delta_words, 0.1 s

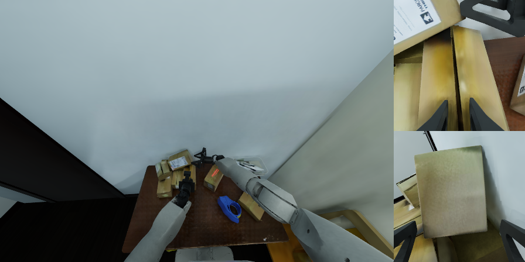R -25 772 504, -97 17 17, 22 33 92, 89. L -60 787 349, 8 58 81, 100 0 -10, 22. Base. Camera 932, 0 67 74, 100 0 0

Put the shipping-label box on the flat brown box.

R left 5 away 1 tipaway 0 close 1 L right 1 away 2 tipaway 1 close 1 B500500500
